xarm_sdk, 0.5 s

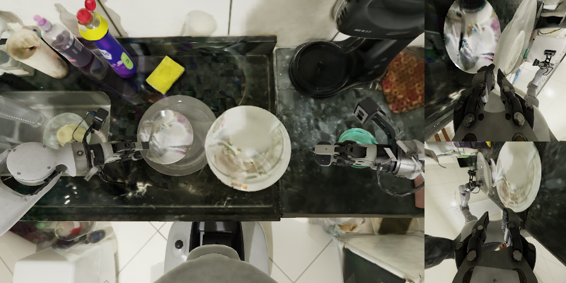R 362 -242 322, 16 90 -41, -8 -40 -91, 29. L 382 209 251, 27 -74 -61, 21 -58 79, 4. Camera 294 0 857, 17 3 -99, 1 -100 -3
right.set_servo_cartesian([362.2, -242.3, 321.8, -114.0, 0.4, -10.0])
right.set_gripper_position(203)
left.set_servo_cartesian([382.3, 208.8, 250.9, 127.9, 0.4, 20.0])
left.set_gripper_position(30)

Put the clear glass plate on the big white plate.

right.set_servo_cartesian([362.3, -242.3, 321.9, -114.0, 0.4, -10.0])
right.set_gripper_position(204)
left.set_servo_cartesian([395.5, 181.7, 264.0, 129.6, -1.2, 19.6])
left.set_gripper_position(0)
